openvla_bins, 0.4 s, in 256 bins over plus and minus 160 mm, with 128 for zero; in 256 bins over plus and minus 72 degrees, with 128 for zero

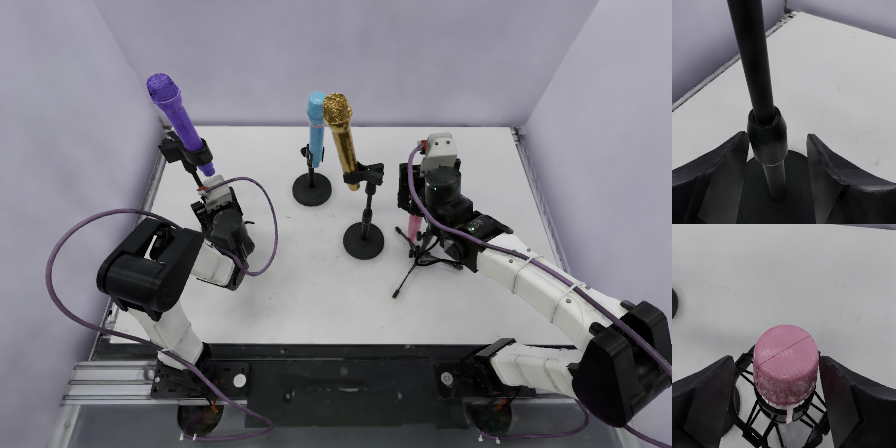R 183 -91 790, -5 -63 78, 100 -9 -1, 65. L -310 -56 894, -56 -69 45, 83 -47 30, 46. Camera 858, 0 -52 -86

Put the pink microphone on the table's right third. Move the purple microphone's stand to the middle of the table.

127 128 128 128 128 128 180 128 127 128 128 128 128 125
